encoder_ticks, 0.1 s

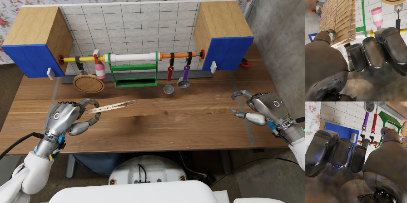R joints -100 -31 47 -112 -24 52 4, 372 -336 288, 52 55 -66, -81 6 -58, 34, tips -47 -143 241, -43 -185 240, -19 -147 138, 2 -149 134, 22 -156 126. L joints 113 39 -23 -140 38 -16 17, 364 161 296, 52 -57 -63, 83 17 53, 12, tips -68 157 222, -68 179 224, -35 155 128, -17 158 123, 1 165 116. Camera 19 -17 903, 52 -2 -85, -5 -100 0
905,1695,2578,775,1770,2643,2097,34,-47,-143,241,-43,-185,240,-19,-147,138,2,-149,134,22,-156,126,3335,2493,1790,460,2482,1870,2244,12,-68,157,222,-68,179,224,-35,155,128,-17,158,123,1,165,116

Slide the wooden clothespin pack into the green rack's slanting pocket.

905,1695,2578,775,1770,2643,2097,37,-47,-143,241,-43,-185,240,-19,-147,138,2,-150,134,22,-156,126,3259,2509,1871,425,2560,1951,2215,0,-68,157,222,-67,178,224,-35,155,128,-17,158,123,1,165,116
